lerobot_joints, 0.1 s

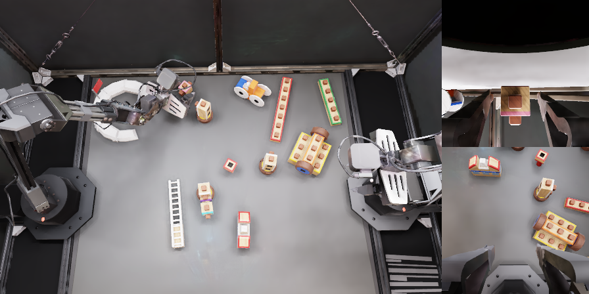R joints 4 -50 40 -3 76 4, 3 -293 235, 0 43 -90, 100 0 0, 51. L joints 40 24 38 -21 -33 14, 353 109 18, 67 -55 -50, 63 78 0, 55. Camera -146 0 925, 31 0 -95, -3 -100 -1
{"right_j1.pos": 3.6, "right_j2.pos": -50.0, "right_j3.pos": 39.9, "right_j4.pos": -3.3, "right_j5.pos": 76.0, "right_j6.pos": 3.8, "right_grip.pos": 90, "left_j1.pos": 40.4, "left_j2.pos": 24.0, "left_j3.pos": 37.5, "left_j4.pos": -20.7, "left_j5.pos": -32.8, "left_j6.pos": 14.4, "left_grip.pos": 98}

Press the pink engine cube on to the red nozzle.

{"right_j1.pos": 3.6, "right_j2.pos": -50.0, "right_j3.pos": 39.9, "right_j4.pos": -3.3, "right_j5.pos": 76.0, "right_j6.pos": 3.8, "right_grip.pos": 92, "left_j1.pos": 41.0, "left_j2.pos": 24.7, "left_j3.pos": 36.7, "left_j4.pos": -20.2, "left_j5.pos": -32.8, "left_j6.pos": 14.2, "left_grip.pos": 99}
